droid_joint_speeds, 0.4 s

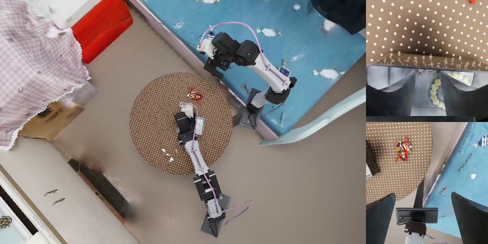R joints -11 85 110 -86 -6 -10, 279 -354 307, 48 2 -88, 1 -100 -1, 87. L joints -48 127 93 -24 17 14, 314 -101 22, 13 -58 -81, -93 -36 11, 39. Camera 272 69 1405, 5 -11 -99, -93 -36 -1

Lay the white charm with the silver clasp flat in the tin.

[0.00, 0.00, 0.00, 0.00, 0.00, 0.00, 0.00, 0.00, -0.15, 0.01, -0.01, -0.01, -0.01, 0.59]
